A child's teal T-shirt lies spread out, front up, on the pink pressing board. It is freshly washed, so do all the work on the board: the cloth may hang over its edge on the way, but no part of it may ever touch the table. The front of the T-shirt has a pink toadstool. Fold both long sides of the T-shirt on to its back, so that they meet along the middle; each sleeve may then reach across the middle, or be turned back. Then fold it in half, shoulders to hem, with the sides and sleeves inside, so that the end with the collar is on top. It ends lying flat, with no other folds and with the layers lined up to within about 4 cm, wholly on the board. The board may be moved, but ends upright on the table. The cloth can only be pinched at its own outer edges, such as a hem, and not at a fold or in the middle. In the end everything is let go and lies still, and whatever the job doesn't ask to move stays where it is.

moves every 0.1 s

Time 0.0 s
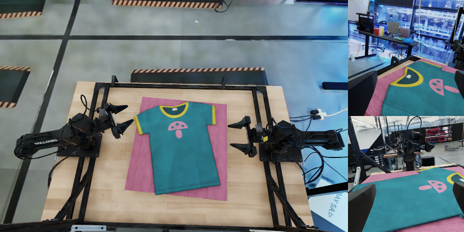C565 R559703325400497504503511599080 L454703352591496540539483409080

R499501497500500499460 L502501495500501501460
R498502494501499498460 L505502489500501503460
R498503492501499497468 L506503486500501504468
R498503495501500497488 L504503489500501503486
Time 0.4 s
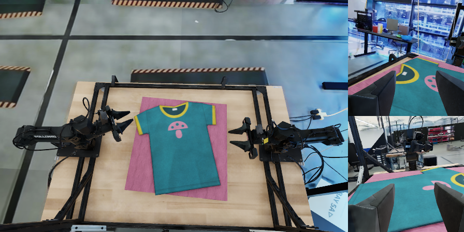C565 R558703322400498502502511599038 L455703349592498539539485409039

R498503494501499497500 L504503490500501503495
R497503493501499497500 L506503488500502503500
R497503492500499497500 L506502487500501503500
R498503494500500497500 L505503490500501503500
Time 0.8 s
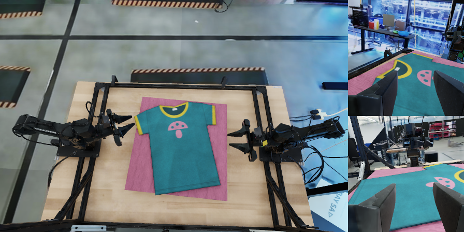C565 R558704320400502501501510600037 L457704344593502537537487408036

R498503495501500497500 L504503489500501503500
R498503493501500497500 L505503487500501503500
R497504492501499496500 L506503486500501503500
R498503494 L505503490499501503500
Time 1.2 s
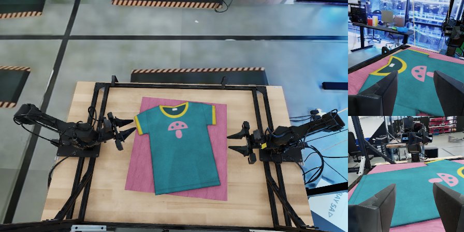C565 R557705317400506500501508600037 L459705339593505536536488408036

R498502495501500497500 L505503489500502503500
R498503493501500497500 L505503488500501503500
R497503493501499497500 L506503487500501504500
R498503494 L504503490500501503500
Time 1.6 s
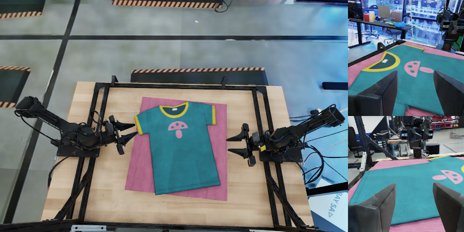C565 R556706314400509499500508600037 L461706334594509534535490407036

R498503494500500497500 L504503489500501503500
R498504492500499496500 L505503488500501503500
R497503493501499496500 L506502487500501503500
R498503494501499497500 L505503489500501503500
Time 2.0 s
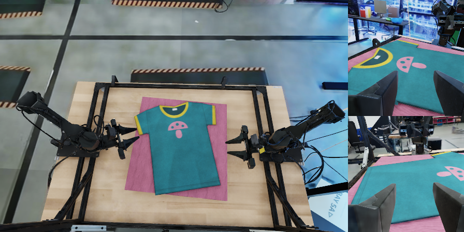C565 R555707312401514498499507600037 L463707329594513532533491406036

R498503493501499497500 L505503489500502503500
R497503493 L505503488500502503500
R497504492501500497500 L506503486500502503500
R498503494501500497500 L505502489500501503500
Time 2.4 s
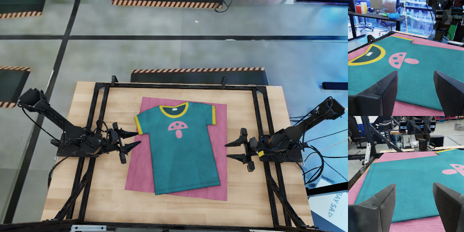C565 R554708309401517497498506600037 L465708325594517530531493405036

R498502494501499497500 L505503489500501503500
R498504494501499497500 L505504488500501504500
R498504492501499497500 L506503486499501504500
R498503494500499497500 L505503489500501503500
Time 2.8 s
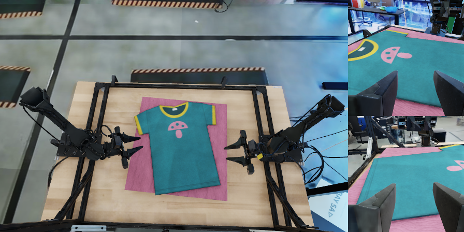C565 R553709306402521496497505600037 L467710320593522529530495405036

R498503494501500497500 L505503489500501503500
R497503493501500497500 L505503488500501503500
R497504492501499497500 L505503486500502503500
R498503494 L504503489500502503500
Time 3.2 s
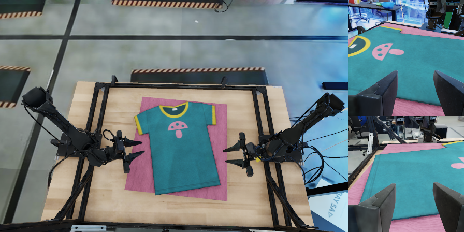C565 R552710303403524495496505600037 L469711315593525527529496404036

R498503494501499497500 L505503489500501503500
R498503493501499496500 L506503488500501503500
R497503493501499496500 L506503486500502503500
R498503494 L504503489500501503500
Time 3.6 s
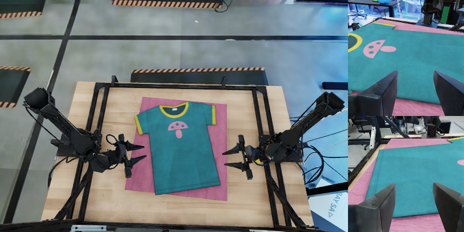C565 R551711301405530494495503600037 L471712310592529525527497404036

R498503494501500498500 L504503489500501503500
R498504493501499497500 L505503488500501503500
R497503492501499497500 L506503486500502504500
R498503494500499497500 L505503489500502503500
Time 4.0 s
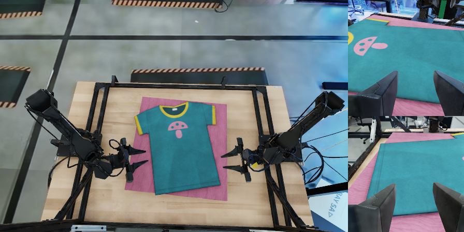C565 R550713298406533494494502600037 L473713305591533523525498403036

R498503494501500497500 L505504489500501503500
R498503493501499497500 L505503487500501503500
R498504491501499496500 L505503486500502503500
R498503494501500497500 L504503489500501503500
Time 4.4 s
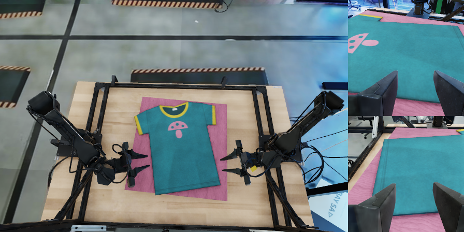C565 R550714295408538493493502600037 L474714301590537522524499403036

R498503494501499497500 L505503489500501503500
R498503494501499497500 L505503488500501503500
R498503492501499497500 L505503486500502504500
R498504493 L504503489500501503500
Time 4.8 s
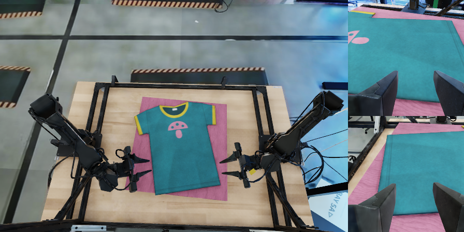C565 R549715292409541492492501600037 L476715296589540520522501402036

R498504493500499497500 L505503489500501503500
R498504493501499496500 L506503488500501503500
R498503493501499497500 L506504487500502504500
R498503494501500498500 L504504489500502503500
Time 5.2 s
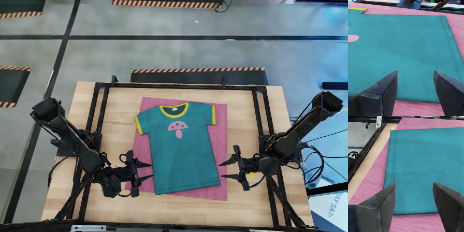C565 R548716289411544491491501600037 L478716291588544519520501402036

R498503493501499497500 L504503488500501503500
R498503493501499497500 L505503488500501503500
R498504493501499496500 L506503487499501503500
R498504494501499497500 L504503489499501503500
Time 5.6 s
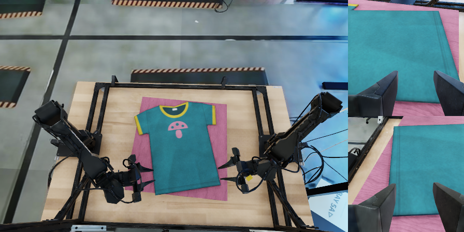C565 R547717287413548491490500599037 L480717286586548517519502402036

R498503494501499497500 L504503489500501503500
R498504493501500497500 L505504487500502503500
R497502493501500497500 L506504487500502503500
R498503493 L504503489500501503500
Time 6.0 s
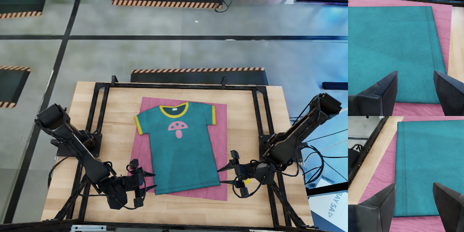C565 R546717284415551491489500599037 L482718281585551515516502401036

R498503495501499498500 L503502490500501503500
R499504495500499497500 L504502491
R499503495 L504503491500501502500
R499502495501499498500 L503503492500501502500
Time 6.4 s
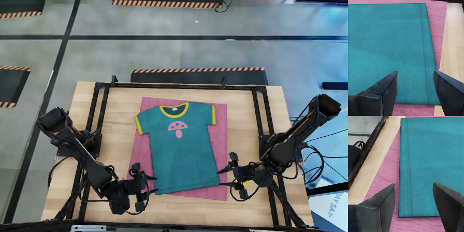C565 R546718282416554490488500599037 L483719278583553514515503401036

R499503496 L503503493500501502500
R499502497501500498500 L503502494500501502500
R499502498 L502501496
R499501498 L502501496
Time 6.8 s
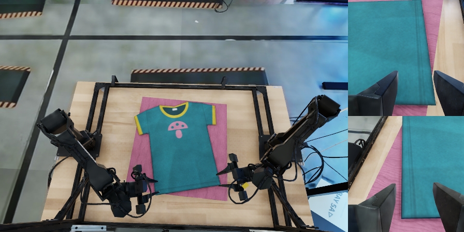C565 R545719281417555490488499599037 L484719276582555513514503401036

R499503498 L501502495500500502500
R499502497501499499500 L501502495
R499502497 L501502496
R499502497500499498500 L502502496500501501500
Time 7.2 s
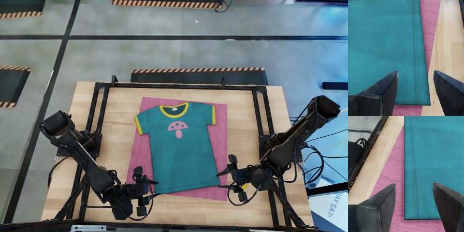C565 R545719280418556490487499599037 L485720274582556513514503401036

R500503498 L502501495
R499502498 L502502495500501502500
R500502497501500499500 L502502496
R499502497 L502502496
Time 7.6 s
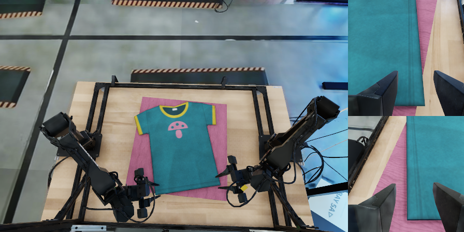C565 R545719279419557489486499599037 L486720272581558512513503401036

R499502497501500498500 L502502495501501501500
R499502499 L502501496
L501501498
hold
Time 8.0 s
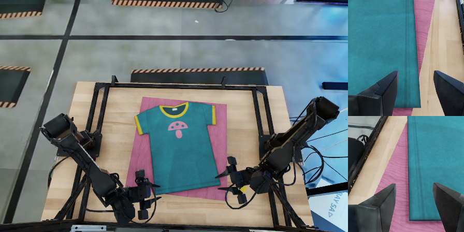C565 R544720278420559490486499599037 L486720271580558512512504401036

hold
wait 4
R500504500 L500505500
R499507499 L501508500
R499509500 L502509500
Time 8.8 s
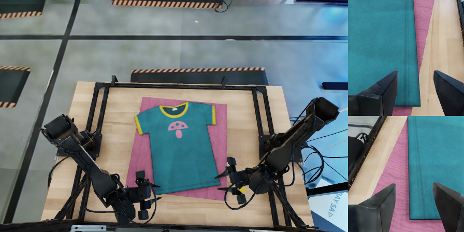C565 R544722278420559490486499599037 L486723271580558512512504401036

R499509500 L501508500
R499507500 L501507500
R499506500 L501507499
R500505500 L501505499
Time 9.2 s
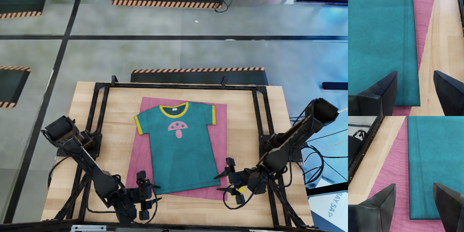C565 R544724278420559490487499599037 L487725270580558512512504401036

R500505501 L500505500
R500505501 L500504500
R500505500 L500505500
R500505500 L500505500
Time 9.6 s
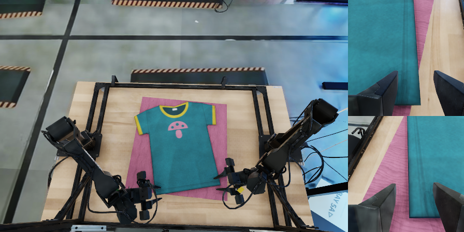C565 R544726278420559490487499599037 L487727270580558512512504401036

R500505500 L500505500
R499505500 L500505500
R500505500 L500505500
R500505501 L500506500
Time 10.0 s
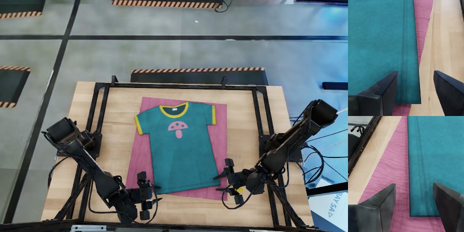C565 R544728278420559490487499599037 L487729270580558512512504401036

R500505501 L500505500
R500505500 L500505500
R500503500 L500504500
R500502501500500500463 L500502500500500500464
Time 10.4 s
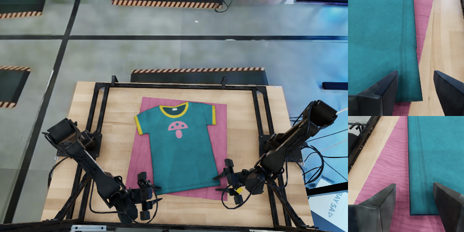C565 R544730278420559490487499599031 L487730270580558512512503401030

R500500501500500500463 L500501501500500501464
R500500500500500500476 L500501501500500501476
R500500500500500500489 L500501501500500500488
R500500500500500500489 L499501500500500500488
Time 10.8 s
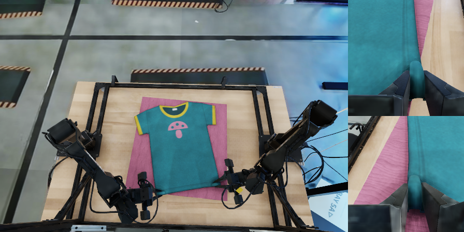C565 R544730278420559490487499599012 L487730270580558512512503401012

R500500500500500500489 L500501501500500500488
hold
hold
hold
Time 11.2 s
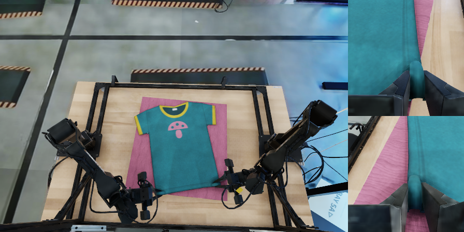C565 R544730278420559490487499599012 L487730270581558512512503401012

hold
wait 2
R500495502 L500495502499500500490
R500489504498500500490 L500489504498500500490
R500485505497500500490 L500485505497500500490
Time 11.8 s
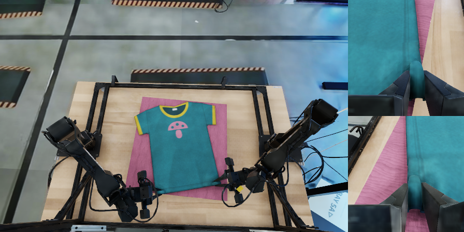C565 R544727279420559489487501599012 L487729272580559511512502401012

R501488504497500500490 L500485504
R501488503497500499490 L501485504497500499490
R500487504497501499490 L501484504496500498490
R500485504496500500490 L500483503496500498490
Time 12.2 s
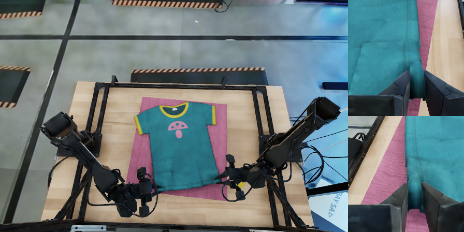C565 R544722281420559487487505599012 L487724273580559508512498401012

R500488503497500500490 L500486503497500499490
R500488503497500500490 L501485503497500499490
R501487503496500499490 L501484504496500499490
R500485505496500499490 L500483504495500499490
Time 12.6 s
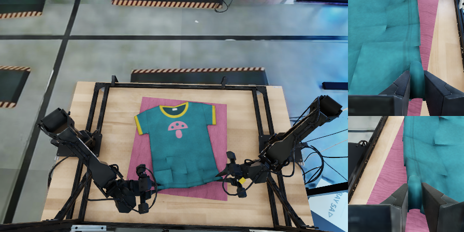C565 R544717282421559485488509599012 L487719275580559506512494401012

R500488503496500500490 L500486503496500499490
R500488503496500500490 L500485503496500499490
R500486503496501500490 L500483503496501498490
R500485503496500499490 L500482504495501498490
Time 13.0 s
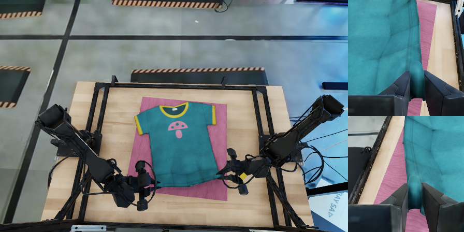C565 R544712284421558482489514598012 L487714276581559502511488401012

R500488502496500499490 L500486503496500499490
R500487503496501500490 L500485503496500499490
R500486501495500500490 L500484503495501499490
R499484502495501500490 L499482503494501498490
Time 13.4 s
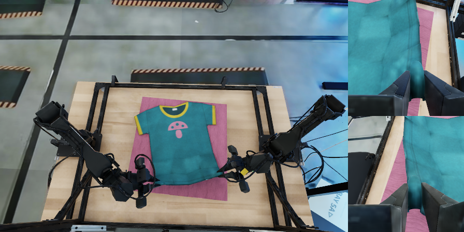C565 R544707285421558480490520597012 L486709278581559498511483402012

R500488502496500499490 L499485503495500498490
R500488501495500499490 L498486503495500499490
R499487502494501499490 L498485504494501499490
R499485501494501500490 L498482503493501499490
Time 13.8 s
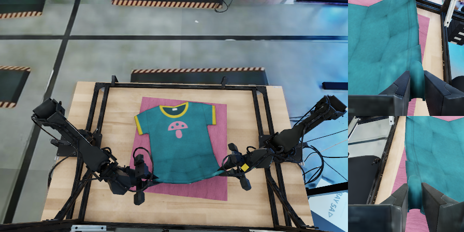C565 R544702285421557476491527596012 L486704279581558493510476404012

R499487501495501500490 L499485502495501499490
R498487501495501500490 L498485502495501498490
R498487500494501499490 L498484503494502498490
R498485500493501500490 L497483504493502499490
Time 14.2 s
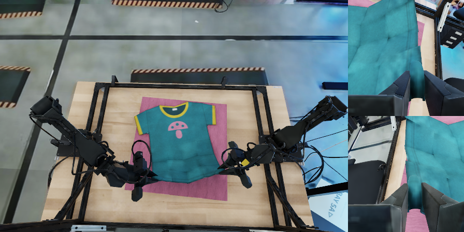C565 R543697286421556474493534594012 L485699280582557488508468406012

R499487500494501500490 L498485503494501499490
R498487500494502500490 L497485502494501499490
R498486499493502499490 L498483502493501498490
R498485499493502499490 L497482503492501498490
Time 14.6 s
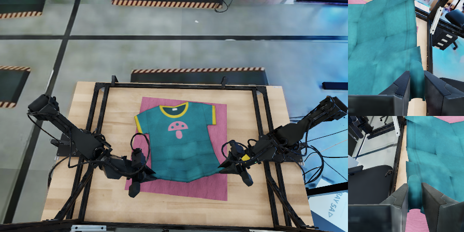C565 R542692286421554471496542590012 L484693281582555482506460408012

R498488499494501500490 L497485502494501499490
R498488499494501500490 L498485502494501499490
R498486499494501500490 L497483502493502499490
R498485498493501500490 L497481502492502498490
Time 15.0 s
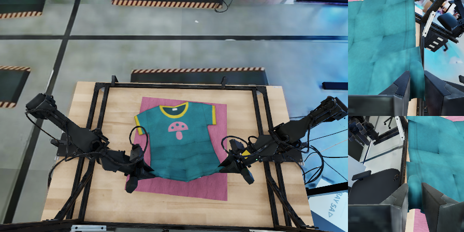C565 R541687285420551468497550587012 L483688282581553475504452412012

R498488499494501500490 L497484501493501499490
R498488498494502499490 L498484501494501499490
R497486498494502499490 L497483501493501499490
R497485497493501500490 L497482501493501499490
